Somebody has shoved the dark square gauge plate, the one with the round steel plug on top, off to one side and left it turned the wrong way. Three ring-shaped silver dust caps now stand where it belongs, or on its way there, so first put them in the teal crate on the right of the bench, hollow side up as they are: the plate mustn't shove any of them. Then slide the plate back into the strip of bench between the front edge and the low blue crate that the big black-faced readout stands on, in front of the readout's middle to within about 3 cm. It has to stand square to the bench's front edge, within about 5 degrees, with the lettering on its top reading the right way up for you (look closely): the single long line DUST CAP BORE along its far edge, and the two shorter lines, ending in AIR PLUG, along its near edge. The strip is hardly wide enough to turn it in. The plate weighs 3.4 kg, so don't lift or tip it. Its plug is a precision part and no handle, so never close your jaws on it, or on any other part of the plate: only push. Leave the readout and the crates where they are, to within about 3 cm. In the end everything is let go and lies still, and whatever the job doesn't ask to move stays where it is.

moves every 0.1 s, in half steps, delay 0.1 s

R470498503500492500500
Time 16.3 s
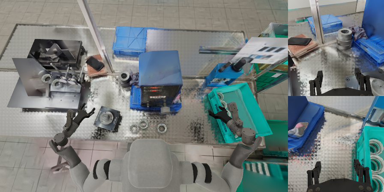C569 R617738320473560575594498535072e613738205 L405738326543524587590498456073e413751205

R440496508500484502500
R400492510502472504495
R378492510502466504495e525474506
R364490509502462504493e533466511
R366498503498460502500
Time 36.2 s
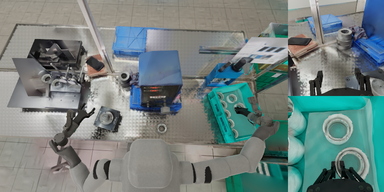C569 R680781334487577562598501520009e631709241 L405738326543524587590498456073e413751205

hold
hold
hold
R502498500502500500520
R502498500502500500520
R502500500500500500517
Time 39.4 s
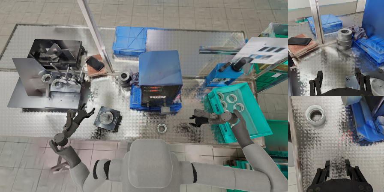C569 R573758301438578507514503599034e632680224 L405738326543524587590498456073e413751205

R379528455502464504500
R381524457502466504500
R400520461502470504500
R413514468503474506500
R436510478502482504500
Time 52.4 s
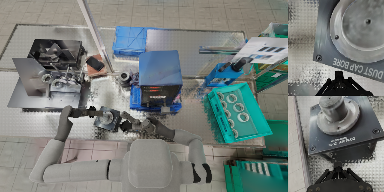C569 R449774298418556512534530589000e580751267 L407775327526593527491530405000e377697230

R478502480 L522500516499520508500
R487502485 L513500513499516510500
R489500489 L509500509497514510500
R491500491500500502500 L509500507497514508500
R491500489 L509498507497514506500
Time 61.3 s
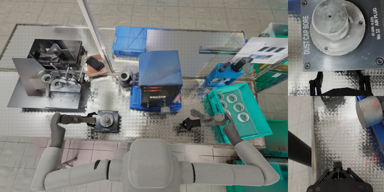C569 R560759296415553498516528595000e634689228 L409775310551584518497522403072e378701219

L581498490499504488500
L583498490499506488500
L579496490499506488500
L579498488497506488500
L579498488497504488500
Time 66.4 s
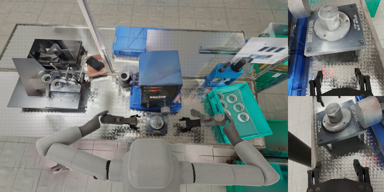C569 R560760296415553499516528595071e634689228 L490768303577564504495512401073e382687257

hold
hold
hold
hold
hold
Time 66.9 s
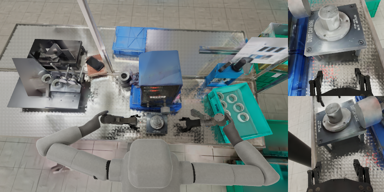C569 R560760296415553499516528595071e634689228 L490768303577564504495512401073e382687257

done
